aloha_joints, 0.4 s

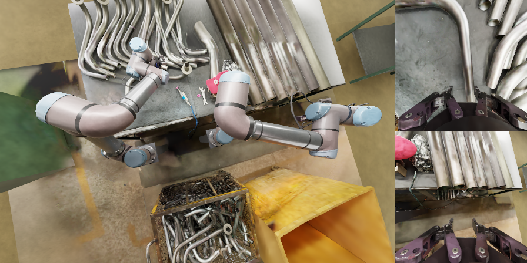R joints -24 -107 104 -99 -76 72, 8 -761 350, 13 -26 -96, -10 -96 25, 52. L joints 58 -66 99 -127 -100 79, 571 43 89, -3 -19 -98, 93 -35 4, 60. Camera 37 -23 992, 5 -12 -99, -24 -97 11
[1.004, -1.153, 1.723, -2.214, -1.743, 1.378, 0.69, -0.419, -1.863, 1.822, -1.721, -1.335, 1.264, 0.59]

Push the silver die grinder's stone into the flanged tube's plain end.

[0.602, -1.269, 1.862, -2.190, -1.499, 1.524, 0.68, -0.419, -1.863, 1.822, -1.721, -1.335, 1.264, 0.60]
